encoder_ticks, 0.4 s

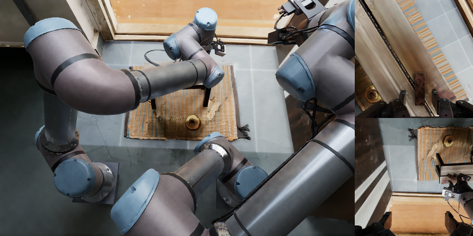R joints 45 -127 110 -95 -70 -41, 376 -341 613, 49 -1 -87, 0 100 -2, 87. L joints 40 -61 95 -125 -89 67, 508 -117 239, 1 0 -100, 89 -45 1, 47. Camera -49 -50 1170, 32 2 -95, 4 -100 0
2560,607,3301,965,1247,1580,87,2505,1356,3134,626,1031,2813,47

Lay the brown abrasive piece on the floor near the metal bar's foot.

2560,607,3301,965,1247,1580,87,2509,1380,3139,601,1032,2822,8
